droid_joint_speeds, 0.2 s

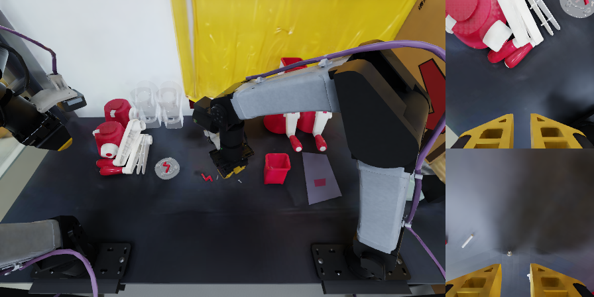R joints 51 117 82 -58 -1 21, 228 -27 26, -4 -4 -100, 50 -87 1, 17. L joints 20 69 68 -81 12 54, 201 346 188, 20 -15 -97, -58 -82 1, 8. Camera -88 1 526, 63 -1 -78, 0 -100 1

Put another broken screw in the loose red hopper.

[-0.01, -0.02, -0.03, 0.03, -0.01, 0.02, 0.81, 0.00, 0.00, 0.00, 0.00, 0.00, 0.00, 0.92]
